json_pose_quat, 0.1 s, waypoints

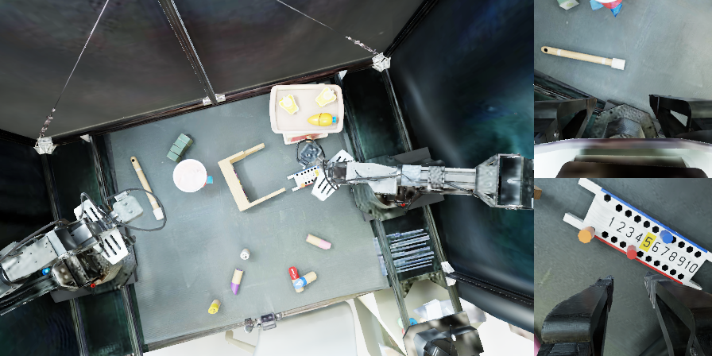R 79 -268 94, 9 16 -98, 62 -78 -7, 23. L 78 282 246, 5 -7 -100, -92 -40 -2, 60. Camera 41 -83 1002, 9 -3 -100, -25 -97 0
{"right": {"position": [0.079, -0.268, 0.094], "rotation": [0.061, -0.942, -0.323, -0.069], "gripper": 0.023}, "left": {"position": [0.078, 0.282, 0.246], "rotation": [0.015, 0.834, -0.549, 0.041], "gripper": 0.060}}

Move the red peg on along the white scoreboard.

{"right": {"position": [0.082, -0.271, 0.080], "rotation": [0.042, -0.948, -0.313, -0.036]}, "left": {"position": [0.077, 0.278, 0.252], "rotation": [0.025, 0.836, -0.546, 0.048]}}
